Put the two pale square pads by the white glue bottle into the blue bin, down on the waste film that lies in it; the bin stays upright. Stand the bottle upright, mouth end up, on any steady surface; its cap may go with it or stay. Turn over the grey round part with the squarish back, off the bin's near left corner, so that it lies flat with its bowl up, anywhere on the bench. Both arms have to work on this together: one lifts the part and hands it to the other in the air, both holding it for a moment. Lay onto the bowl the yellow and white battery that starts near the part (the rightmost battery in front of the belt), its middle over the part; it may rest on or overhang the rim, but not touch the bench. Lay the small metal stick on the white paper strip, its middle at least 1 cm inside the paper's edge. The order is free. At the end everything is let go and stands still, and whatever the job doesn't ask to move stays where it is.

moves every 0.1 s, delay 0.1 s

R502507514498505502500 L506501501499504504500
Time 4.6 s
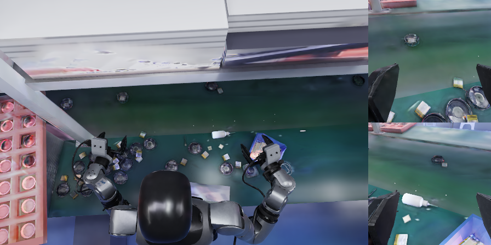C569 R560706319460527588591504541080e557712245 L436712326519532593598493482080e444723257

R504513527496510504500 L512502502497508507500
R504519535493512506500 L516502503496511510500
R505523535491514507468 L518503504495512511500
R505525535490514507468 L519504504495513511500
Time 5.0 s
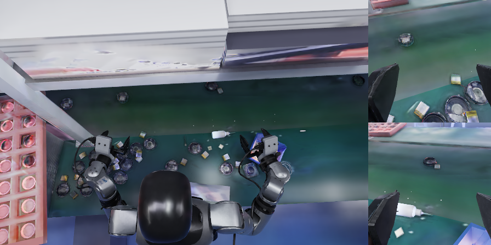C569 R561709328468528591595510530074e557713251 L440713326524537590596501473080e441722257

R504522530491513506481 L517503503496512510500
R503523530490514506500 L518503503496513511500
R502524532489516507500 L521503504496515513500
R501517522491511505500 L514502503497510510500
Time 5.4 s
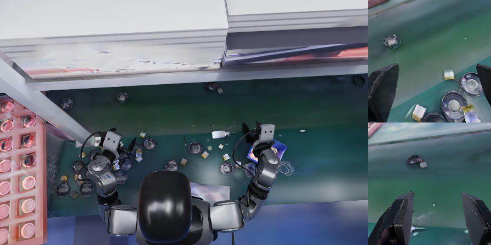C569 R562716340482535592597520512048e553715262 L447714327533545583590512458080e436719259

R500517518490511505500 L515504503497511510460
R500517520489514506500 L516504503496513512460
R498517524487516508500 L519504504496516515463
R498519521486517508500 L522505503495517515482
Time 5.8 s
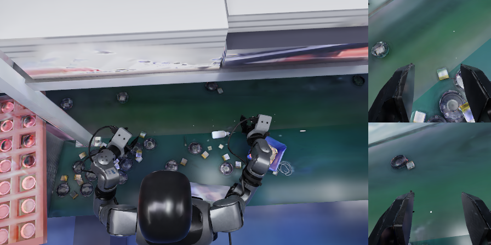C569 R562721349494544589596528492048e548715272 L453715328539554575579522443041e431715263

R498518516485517508500 L522506503495518514493
R496517513485516508500 L521507503496518514500e496487519
R496514509485515508500 L520508502496518514500e498488518
R494513507485515509500 L518506504497517515500
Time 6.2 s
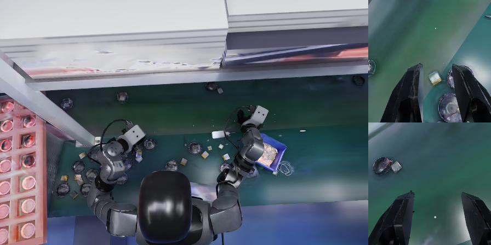C569 R562728355508561579586535464048e539710285 L462718329545567560556531423029e428709270

R493511505485515509500 L517505503498517515500
R492510504484514509500 L516506503498517515500
R491508501484513508500 L516506503498517515500
R490507498484513508500 L516505504498518515500
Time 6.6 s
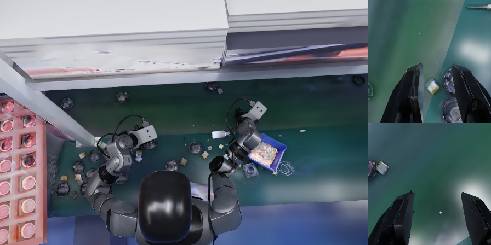C569 R561732356514575565574536443048e533704293 L469720329544575548534536413029e428705276

R489505496484513508500 L515506504498518514500
R490503496485513508500 L514506504499518514500
R488502494485512508500 L514505504500518514500
R488501492485512508500 L516504505500518513500
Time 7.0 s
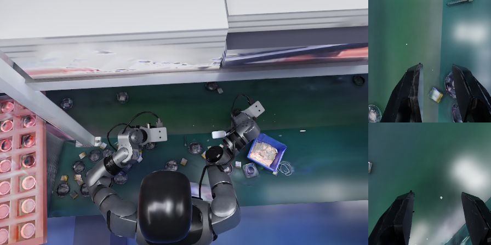C569 R558735353514588546558530424048e528695299 L475723330540584535505536407029e430699283

R489498491485512508500 L515504505500518513500e509482518
R490497491486512508500 L515504505500518512500e510481518
R488496489486512509500 L515505502499519512500
R487495488486511509500 L516506502499519511500
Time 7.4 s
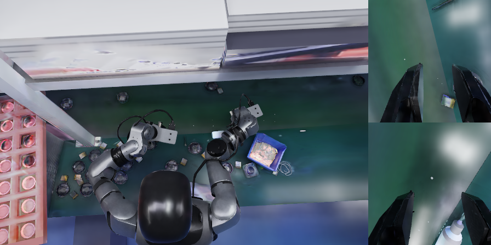C569 R554738348509596525540520410048e527687303 L481726330532591526477534409029e433694289

R487494487485511509500 L516504503499520511500
R488494486485511508500 L515503504500519511500
R487493486486511508500 L515503505500519510500
R487492485486511508500 L515503505501519510500e519483513
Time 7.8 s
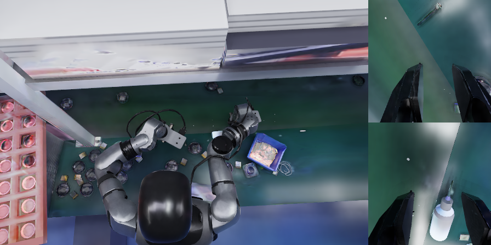C569 R550738340498600504522504403048e529683304 L487730329524596515450525417029e439691294

R492491493492506505500 L514502506501519510500e519481512
R496491502 L515503503500520510500
R499490507502498498500 L516505501499520509500
R501490508503497497500 L515503503500519509500
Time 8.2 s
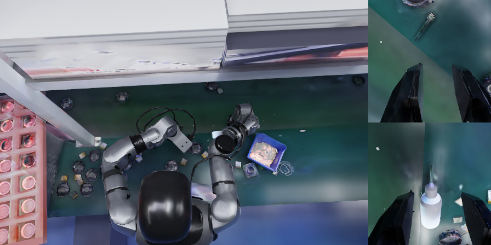C569 R547739336490599492513493401048e529681304 L492733329513599510427516434029e447687298

R501490509503497497500 L509498505501512505500
R501490509503497497500 L508497506501511504500
R501492507503498498500e500490501 L509497506501511504500e516487504
R502495504e501491501 L511497506501511504500e519486504
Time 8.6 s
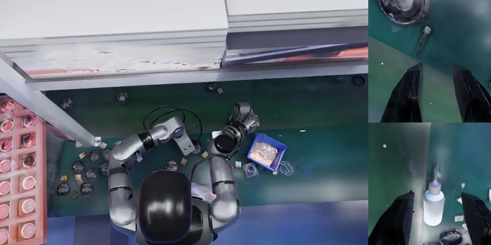C569 R547737337491599494514495401048e529680304 L495736329505600507414508449029e453686300

L508496504500506502500
R500502499 L507497503500505501500
L509496504501507501500
L511496504501509502500
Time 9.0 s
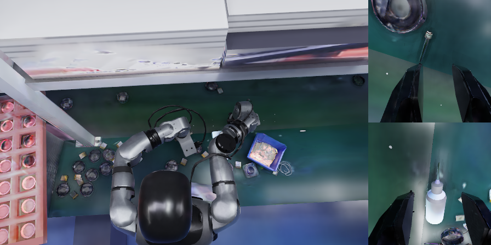C569 R548736338492600495515496401048e529679305 L497738329499600506409502459029e458683300

L510496505501509502500
L507494506501505501500
L504493507
L503492507
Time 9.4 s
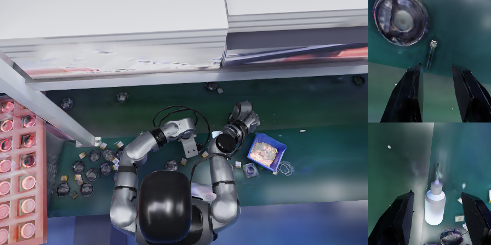C569 R547737337492600494515495401048e529678305 L499739328496600505405498469029e463683300

L503491506
L504491505
L504491505502499498500
L503493504
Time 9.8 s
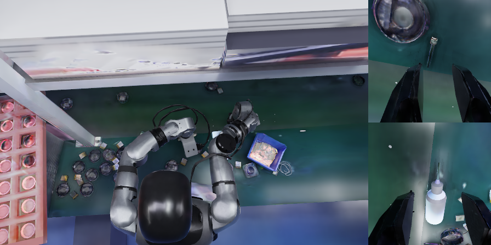C569 R547736338492600495515496401048e529678305 L500738329497600506405498469029e463683300

L502496502
L501498501
hold
hold
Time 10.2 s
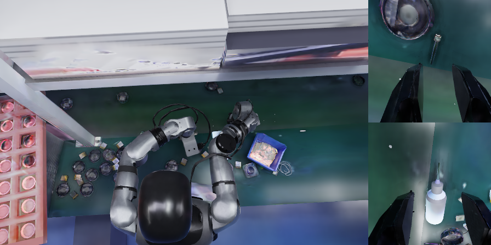C569 R547736338492600495515496401048e529678305 L500737329498600506405500469029e464683300

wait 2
L500514501
L500529501
L499526501
R492507498499501502500 L498516500
R485513497499501504500 L499508500
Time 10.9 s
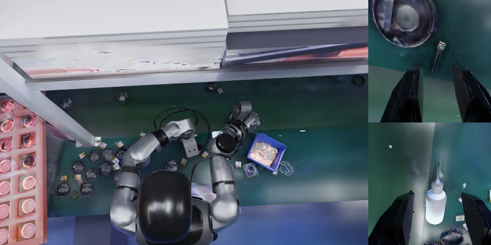C569 R547736338492600495515496401048e529679305 L501743330498600506405501468029e465686300

R482517496499502505500 L499508498
R485516497499502505500 L499507498
R488513497499502504500 L499506498
R490510498500501504500 L499506498
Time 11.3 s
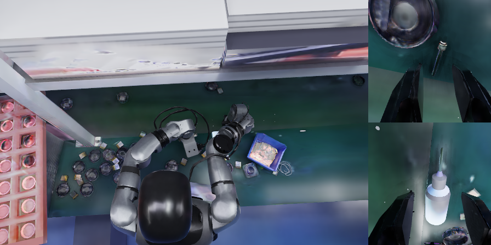C569 R542741337487599494513495401048e527681304 L500744330498600507405501467029e466686299

R490508498500501503500 L500506497
R492508498 L500505497
R494506498499501502500 L500505497
R497507498 L500506497
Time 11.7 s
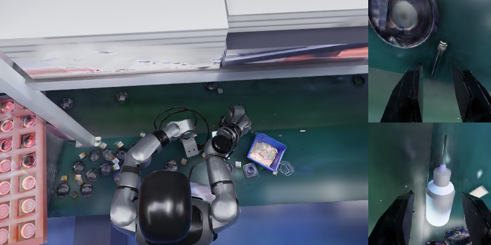C569 R539743336484599494513496401048e526682304 L500745331498600507406501467029e466687299

R498508499 L500508497
R498507499 L500506498
R498505500 L499505499
R499504499 L499505499
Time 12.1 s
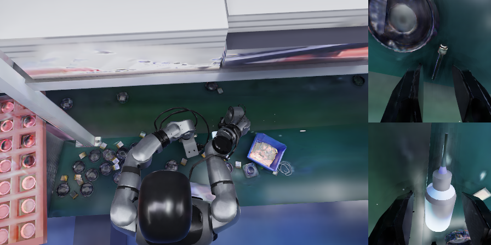C569 R538745336484598493512495401048e526683304 L501746330498600507405500468029e466687299

R499504499500500500492 L499505499500501501492
R499503499500500500492 L499505498500501501492
R499502498500500500484 L499505497499501501484
R500502498500500500484 L499505497499501501486
